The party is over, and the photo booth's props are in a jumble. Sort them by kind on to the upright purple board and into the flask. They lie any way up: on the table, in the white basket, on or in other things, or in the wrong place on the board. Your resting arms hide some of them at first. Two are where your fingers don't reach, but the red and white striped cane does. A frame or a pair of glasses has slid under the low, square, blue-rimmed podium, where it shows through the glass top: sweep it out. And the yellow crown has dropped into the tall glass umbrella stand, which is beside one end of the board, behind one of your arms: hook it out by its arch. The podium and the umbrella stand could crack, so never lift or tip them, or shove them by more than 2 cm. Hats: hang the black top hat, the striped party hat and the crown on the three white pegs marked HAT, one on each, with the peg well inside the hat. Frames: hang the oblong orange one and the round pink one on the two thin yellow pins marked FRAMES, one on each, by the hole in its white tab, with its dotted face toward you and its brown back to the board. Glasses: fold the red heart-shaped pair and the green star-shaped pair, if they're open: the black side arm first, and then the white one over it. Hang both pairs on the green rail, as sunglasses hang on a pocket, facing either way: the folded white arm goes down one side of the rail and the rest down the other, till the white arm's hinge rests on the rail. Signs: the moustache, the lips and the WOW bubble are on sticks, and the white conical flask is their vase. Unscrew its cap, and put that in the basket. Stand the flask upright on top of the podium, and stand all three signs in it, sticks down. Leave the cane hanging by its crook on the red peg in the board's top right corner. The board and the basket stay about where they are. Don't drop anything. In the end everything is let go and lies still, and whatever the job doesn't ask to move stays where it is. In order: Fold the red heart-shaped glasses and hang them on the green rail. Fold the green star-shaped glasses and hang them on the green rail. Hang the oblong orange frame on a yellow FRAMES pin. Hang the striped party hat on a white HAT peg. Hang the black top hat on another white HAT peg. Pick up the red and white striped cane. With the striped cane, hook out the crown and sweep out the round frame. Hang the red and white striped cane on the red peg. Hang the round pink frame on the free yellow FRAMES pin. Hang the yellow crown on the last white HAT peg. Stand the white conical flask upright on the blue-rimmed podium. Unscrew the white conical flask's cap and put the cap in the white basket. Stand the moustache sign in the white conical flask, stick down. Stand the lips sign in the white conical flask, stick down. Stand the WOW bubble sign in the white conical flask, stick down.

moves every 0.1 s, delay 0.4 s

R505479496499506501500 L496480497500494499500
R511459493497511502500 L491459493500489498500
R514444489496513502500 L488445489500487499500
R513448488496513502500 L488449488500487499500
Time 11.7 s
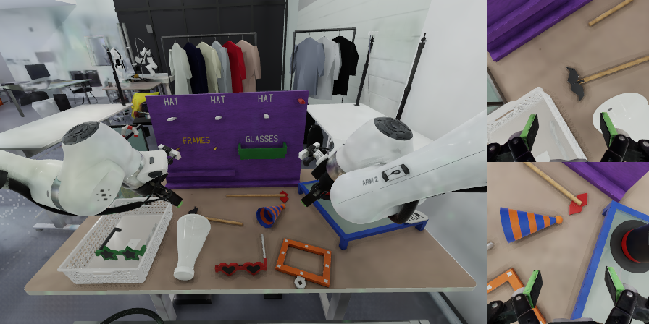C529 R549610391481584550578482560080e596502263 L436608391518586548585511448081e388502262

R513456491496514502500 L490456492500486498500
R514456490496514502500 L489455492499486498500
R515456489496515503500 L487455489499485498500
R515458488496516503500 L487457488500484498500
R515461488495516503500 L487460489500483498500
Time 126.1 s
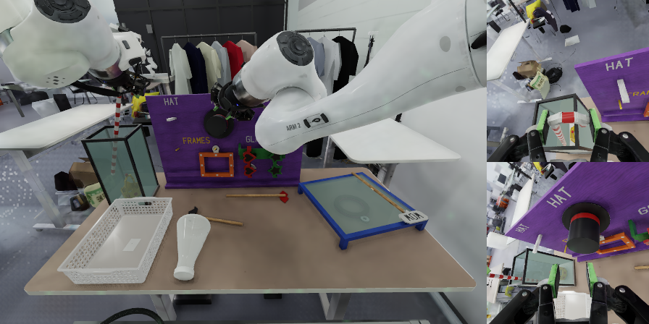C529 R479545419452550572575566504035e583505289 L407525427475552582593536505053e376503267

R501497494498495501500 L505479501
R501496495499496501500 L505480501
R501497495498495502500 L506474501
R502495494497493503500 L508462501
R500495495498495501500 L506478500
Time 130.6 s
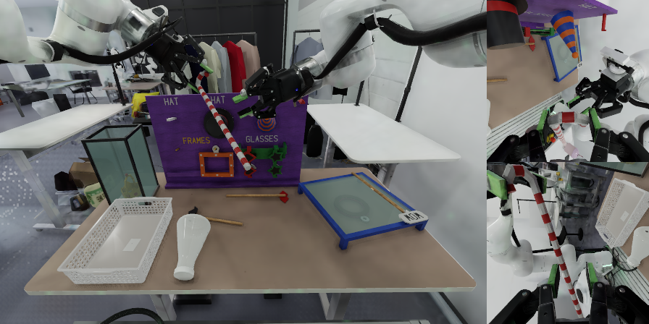C529 R492537393409529472522594526035e588507297 L471526415578562493562422502053e401508303

R500499498500497502500 L504508506497502496490
R500497497500497502500 L505503502497502497490
R501498498499497502500 L503503502497502497490
R501499498 L503505504497501496490
R501499498500498501500 L503505504498501496490
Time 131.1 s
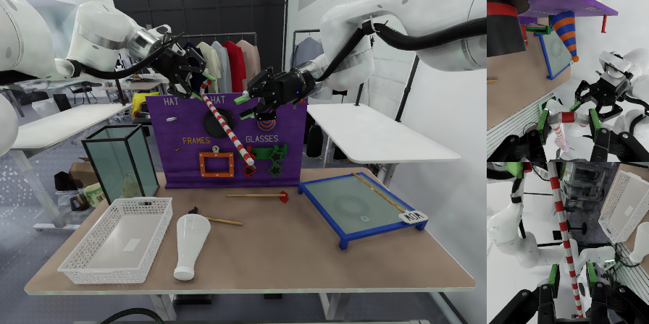C529 R492537392409527468519595526035e588508300 L473529417582556488557418505053e403512309

R500497498 L502502501
R500497498
L502499499
hold
hold
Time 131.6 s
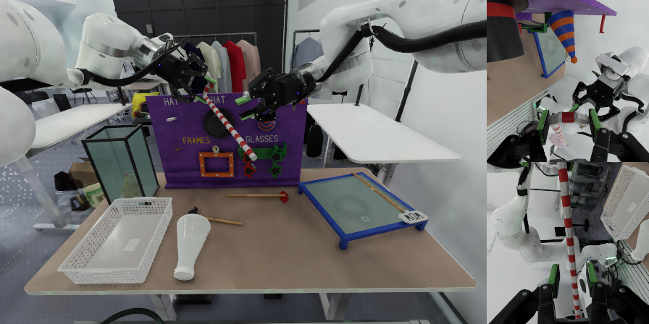C529 R492537391410526465518595525035e588509301 L474531419585551484553415508053e404513312

hold
hold
hold
R490503497
R482506494
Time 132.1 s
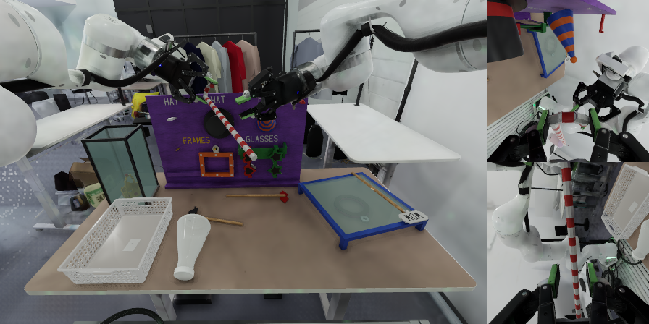C529 R492537391410526465517595526035e588509301 L474531419585551484552415507053e404513312

R483506496
R488504497
R491502498500500501500
R491503497
R490503497
R493502498
R492502497
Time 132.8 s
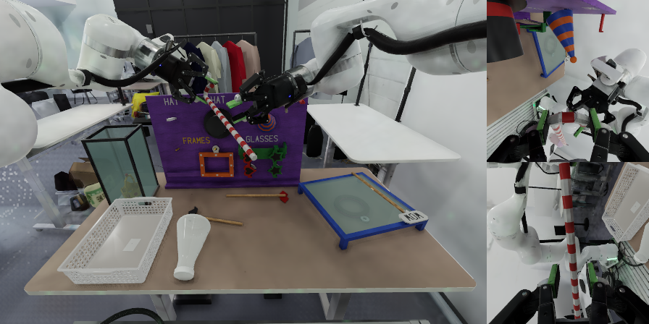C529 R486539388410526464517595526035e587509301 L474531419585551484552415507053e404514312

R494501499
R495500499
R495501498
R492502497
R493502498
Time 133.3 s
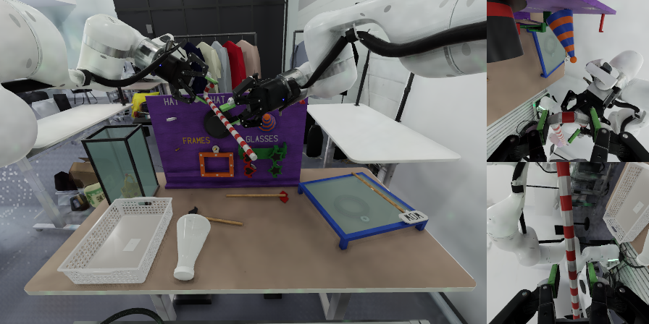C529 R482540387411526464517595526035e586509301 L474531419585551484552415507053e404514312

R497500499
hold
hold
hold
R500500500500500500464
